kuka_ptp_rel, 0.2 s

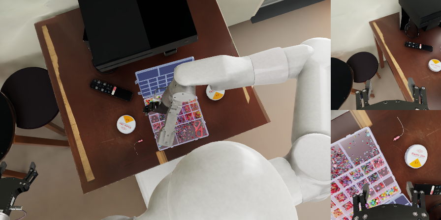R joints 67 33 -89 -111 -9 12 67, 284 27 93, -7 33 -94, 45 85 26, 71. L joints 52 32 -77 -126 -31 44 -69, 256 433 284, 75 -30 -59, -37 -93 -1, 71. Camera 132 61 1108, 15 -6 -99, -36 -93 0

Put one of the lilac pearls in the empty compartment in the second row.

R: PTP_REL {A1 7.71, A2 -7.18, A3 -10.14, A4 5.48, A5 1.17, A6 -4.63, A7 -0.74}
